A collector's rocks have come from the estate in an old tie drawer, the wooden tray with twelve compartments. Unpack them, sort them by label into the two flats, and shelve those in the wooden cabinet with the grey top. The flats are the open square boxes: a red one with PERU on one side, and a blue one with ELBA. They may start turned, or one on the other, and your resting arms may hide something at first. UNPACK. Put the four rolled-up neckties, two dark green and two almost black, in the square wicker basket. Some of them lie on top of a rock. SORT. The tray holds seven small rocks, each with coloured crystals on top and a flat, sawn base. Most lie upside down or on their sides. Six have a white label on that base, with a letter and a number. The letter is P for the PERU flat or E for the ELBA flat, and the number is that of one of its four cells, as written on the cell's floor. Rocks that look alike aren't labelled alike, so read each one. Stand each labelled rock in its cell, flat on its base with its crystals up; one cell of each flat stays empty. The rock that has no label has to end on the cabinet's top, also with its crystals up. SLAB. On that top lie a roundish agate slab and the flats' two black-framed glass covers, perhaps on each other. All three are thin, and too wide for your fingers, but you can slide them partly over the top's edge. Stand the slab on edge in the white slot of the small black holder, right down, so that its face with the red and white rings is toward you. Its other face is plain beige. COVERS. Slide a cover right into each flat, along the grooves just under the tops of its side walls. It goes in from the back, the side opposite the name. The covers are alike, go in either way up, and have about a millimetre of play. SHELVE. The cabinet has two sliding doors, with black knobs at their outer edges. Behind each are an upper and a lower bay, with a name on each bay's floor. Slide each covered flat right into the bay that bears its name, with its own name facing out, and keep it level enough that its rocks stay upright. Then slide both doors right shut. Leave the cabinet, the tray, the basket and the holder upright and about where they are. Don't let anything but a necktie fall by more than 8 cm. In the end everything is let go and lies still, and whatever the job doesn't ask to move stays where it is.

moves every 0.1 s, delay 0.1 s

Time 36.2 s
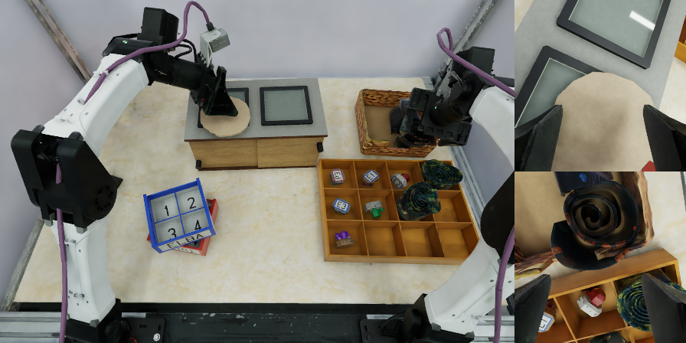C559 R601648359515587548595501469086 L483631377586548518534472410079

R493480471504491498500 L500483518516507496500
R493481471504490498500 L500485519515504496500
R490486460502489498500 L500488519515503497500
R493484469502491498500 L500488520515502497500
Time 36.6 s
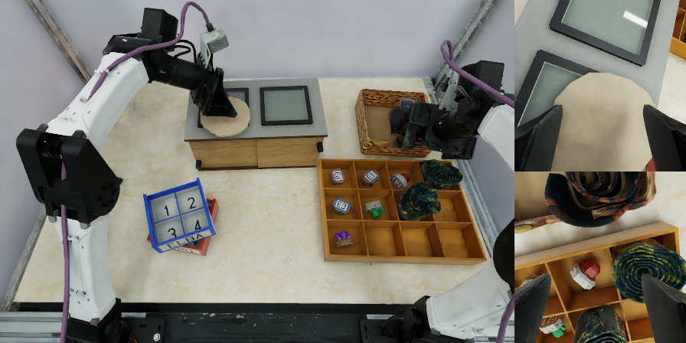C559 R599647348512587548597501475086 L483631377587547514530473408079

R493483469503491498500 L500488520514502497500
R492485466502490499500 L500488520514501497500
R489491454499489500500 L500488520514501497500
R491489464500491499500 L500487520514501497500
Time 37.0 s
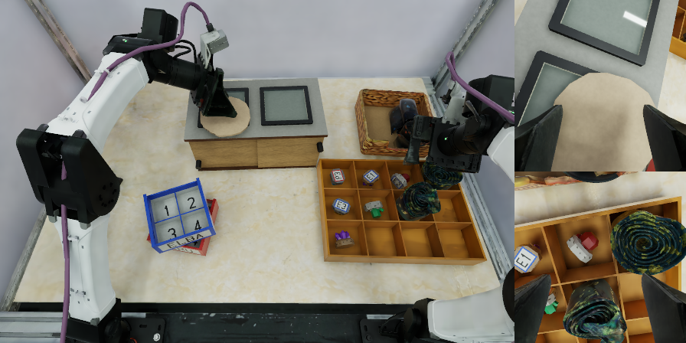C559 R597645338509586550598501481086 L483631377587547514529473408079

R491489466499491499500 L500488520514501497500
R491492468499491500500 L500488519514501498500
R491496466497491500500 L499488519513501498500
R491496467497492500500 L499487516511500498500
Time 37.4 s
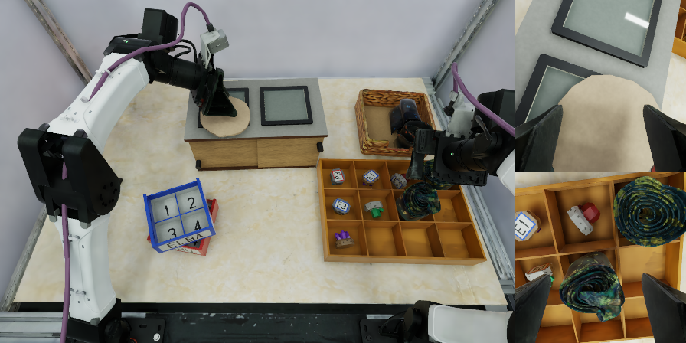C559 R595643329506586550599501487086 L484631379588546515528477407079

R492494473498492500500 L500487513509500498500
R492496478499493500500 L501486510508500498500
R494496480499494500500 L502486506506500499500
R494496482499495500500 L502488503504500499500
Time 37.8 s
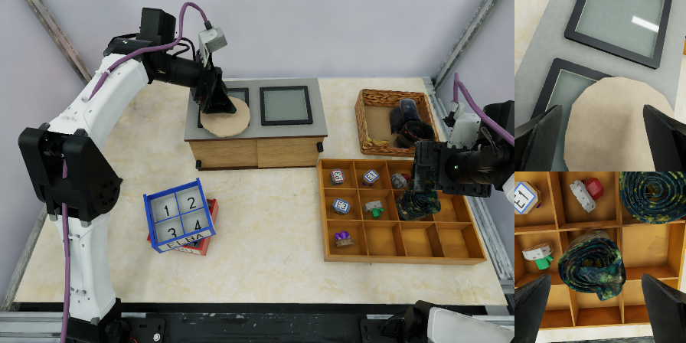C559 R593643323503587549600501491086 L483630382588543518528482406079

R495495483499495500500 L502490501
R495496484499495500500 L501493500
R495496483499495500500 L501495498
R495497484499495500500 L501496498
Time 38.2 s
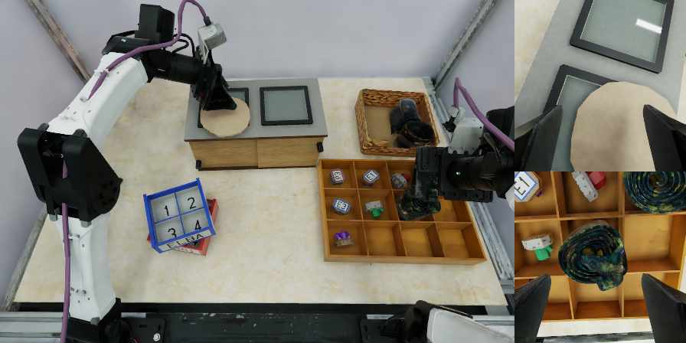C559 R593642321503587549600501493086 L483629383588543519528484405079

R496497487499496500500 L501498497
R496497491499497499500 L501498497
R497497493499497500500 L501498497
R497497493 L501499497
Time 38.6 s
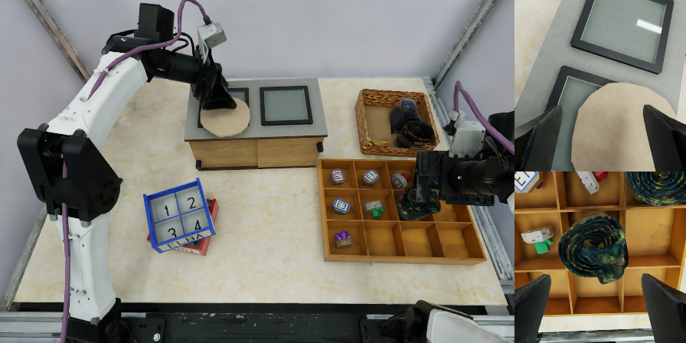C559 R593642319502587549600501494086 L483628383588543519528484405079

R497497493 L500499497
R497497494 L500499497
R498497497 L500499497
R499498499 L500499497
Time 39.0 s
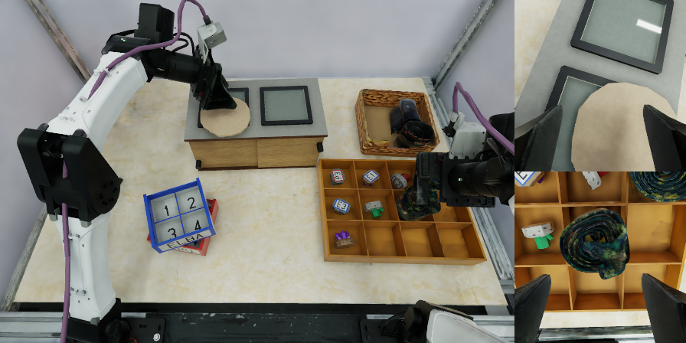C559 R592642318501587549600501496086 L483628383588543519528484405079

R499500500 L500499498
L500499498
L500499498
L500498498
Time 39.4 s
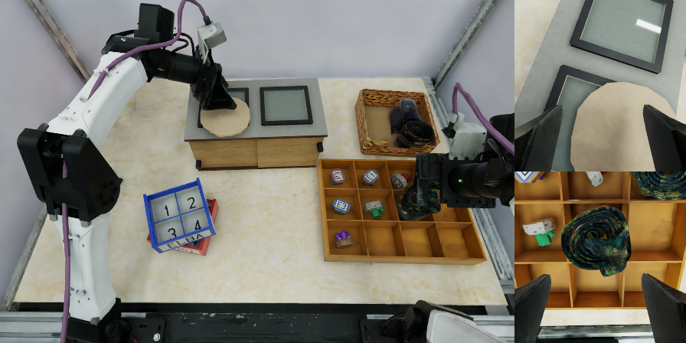C559 R592642317501588548600501497086 L483629383588543519528484405079

L500498499
hold
hold
L500503500
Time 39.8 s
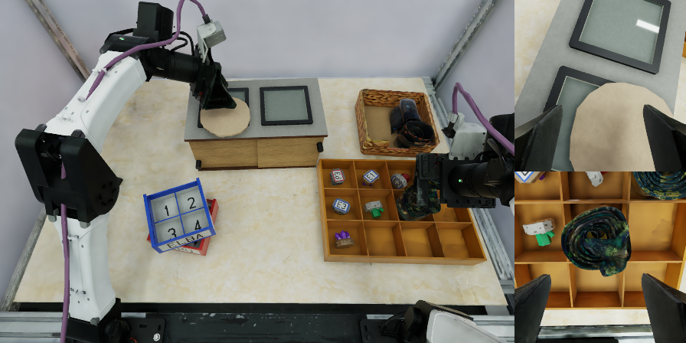C559 R592642317501588548600501497086 L483628382589543519528484405079

L500502500
R501503505502500499500 L500504501500500500500
R502506508 L500506502501500500500
R502515512 L500511502
R502522515503501499500 L499515502
R502528514 L499514503
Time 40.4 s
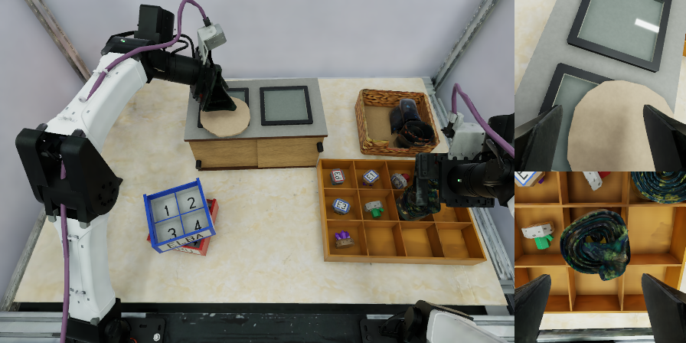C559 R592644319501587549600501497086 L483631381588543518528482406079

R502528513 L500511503503500499500
R502524514503501499500 L500506504504500499500
R501522514 L500504503503500500500
R501518511502501499500 L499504504
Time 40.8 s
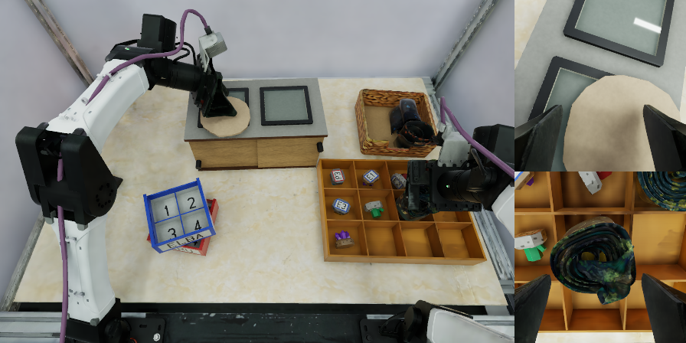C559 R593653320501588548600501497086 L483633381589543518528483405079

R500515507501501500500 L499504504
R500508506 L499503503
R500505505 L500503502502500500500
R500503504 L500503499
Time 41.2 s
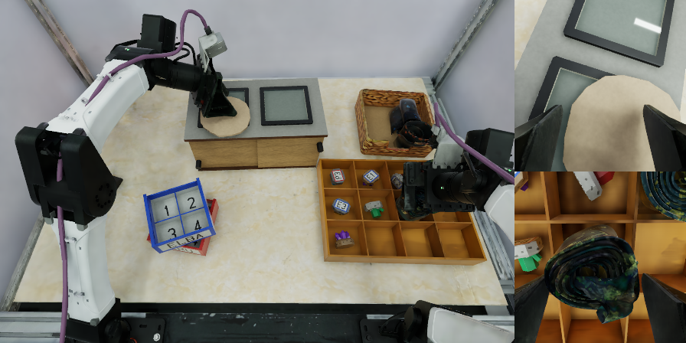C559 R593656321501587549600501497086 L483633381589543518528483405079

R500503503 L500503496
R500504502500501500460 L501503493
R499504502500501500460 L501504492
R499504501500501500460 L501504492
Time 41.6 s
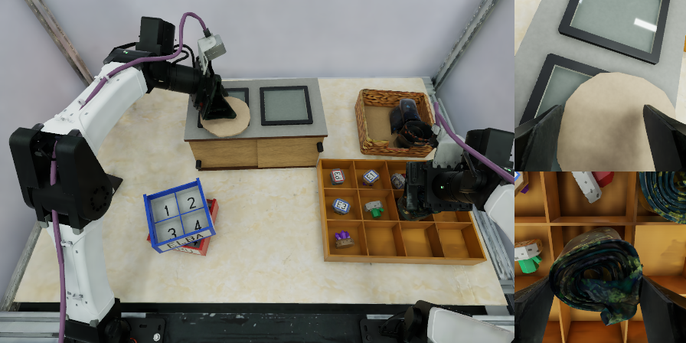C559 R593656322500587549600501497063 L483633379589542518527483405079

R499505498499501500460 L501504492
R499497496498501500460 L502504492
R499489494497501500460 L503504492
R499476502498501500490 L503505493
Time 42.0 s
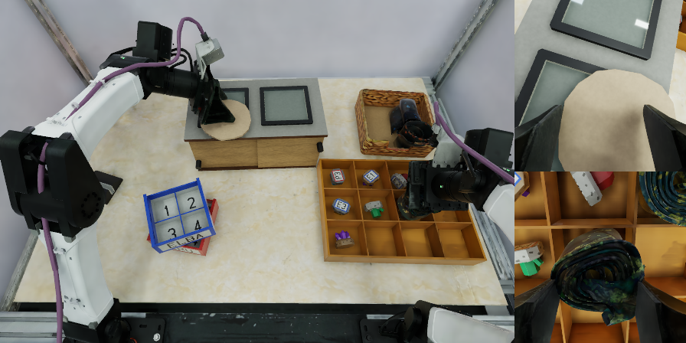C559 R593656322501587550600501496063 L482633376589542519528484405079

R499463510499500499490 L504505494
R500462513 L504505496
R500466524502501499490 L503505498
R499475527501501499490 L503506500
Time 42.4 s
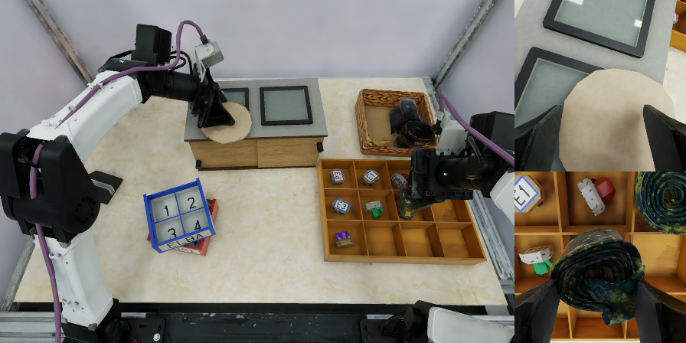C559 R592647327501586551600501497063 L482633374589542519527484405079

R498478535501501500490 L503506500
R499479531 L503506500
R499477533504502499490 L503505500
R499477536504502499490 L502505501
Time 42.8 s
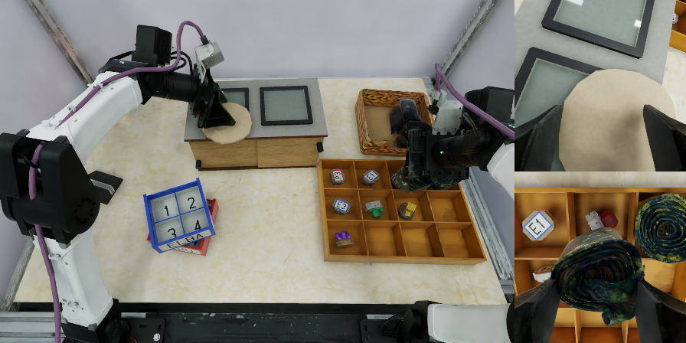C559 R591644337500586551600502497063 L483633374589541519527484405079

R498476543505502499490 L501504501
R500479536504502499490 L499504501
R500481535504502498490 L499504502
R500481537504502498490 L498504502
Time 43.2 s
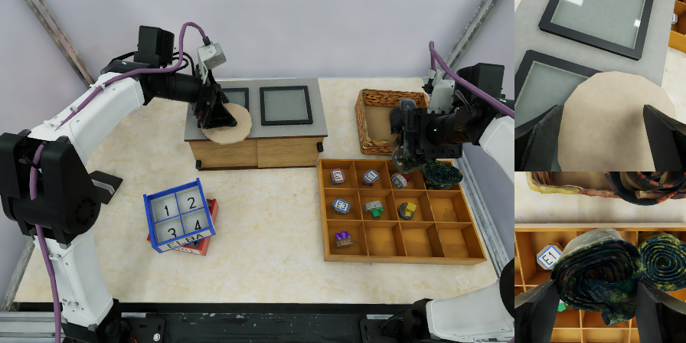C559 R590642348500585553600502496063 L484633374589541519527485405079

R499480545505502498490 L498503502
R500482536504501499490 L498503501
R500484535504502499490 L498503501
R500485536504502499490 L498503501
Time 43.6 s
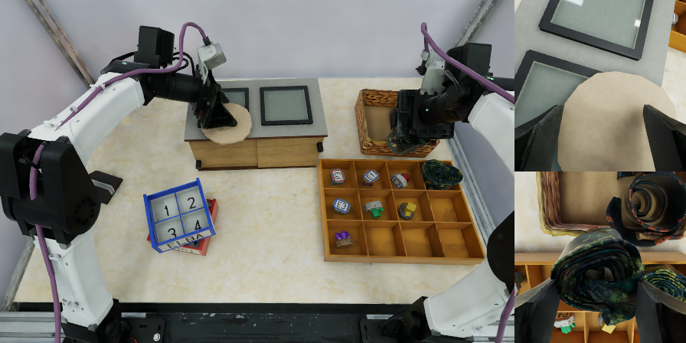C559 R589640360500583555600502496063 L484633374589541519527485405079

R499484545505502499490 L498503501
R499486536505501499490 L498503501
R499488535504501498490 L498503501
R500489535504501498490 L499503501
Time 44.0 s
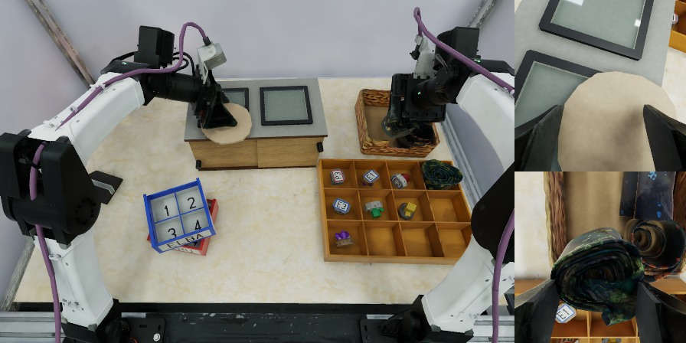C559 R588640372500582557600502496063 L484633374589541519527485405079

R499487546506501498490 L499503501
R500488536505501499490 L499503501
R500492533503502499490 L499502500
R500492530503502499490 L499502500
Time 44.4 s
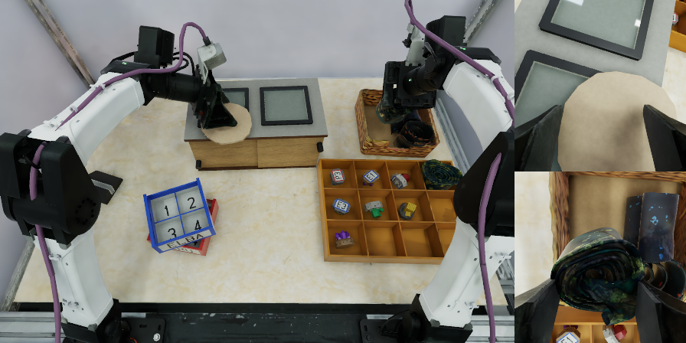C559 R587642384501580560600502496063 L484633374589542519527485405079

R500490533504502498490 L499502500
R499492528503501498490 L499502500
R500492520 L500502500
R501490516502501499490 L500502500
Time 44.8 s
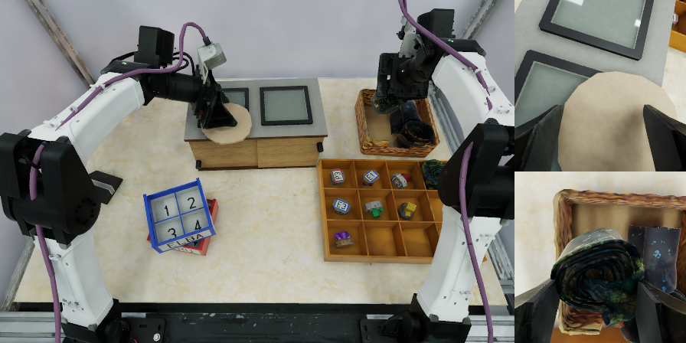C559 R586643394501579562600502496063 L484633374589542519527485405079

R502489512503501499490 L500502500
R502488511503501499490 L499502500
R502488510503501499490 L500502500
R502487512503501499490 L500502500
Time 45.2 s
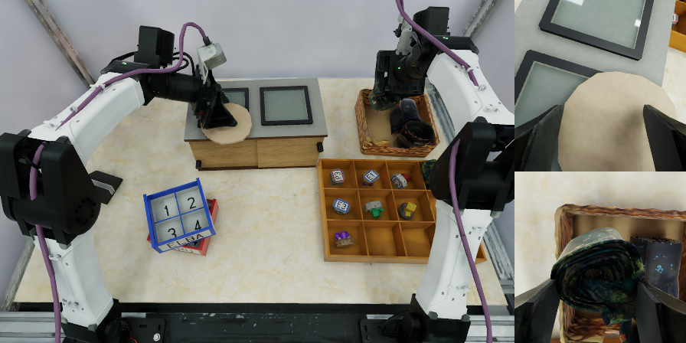C559 R586644398501578563600502495063 L484633374589542519527485405079

R501488510503501499490 L500502500
R500488510503501499490
R500488506 L500502500
R501487505
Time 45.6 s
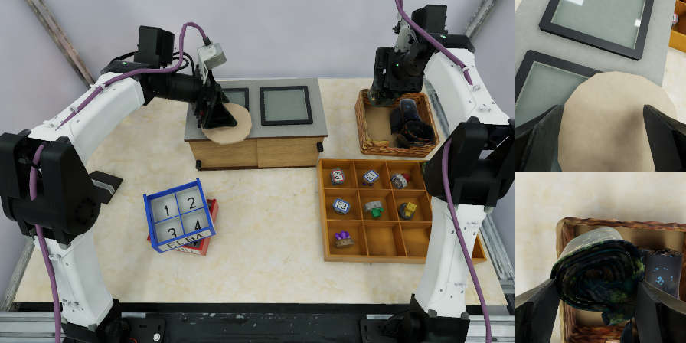C559 R586644401501577564600502495063 L484633374589542519527485405079

R502487502
R503486502
R503486501
R503486501
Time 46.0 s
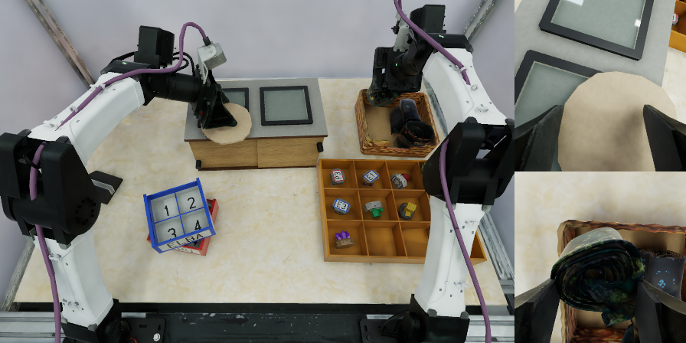C559 R586644401501577564600502495063 L484633374589542519527485405079

R503487501
R502490501
R501495500
R501497499
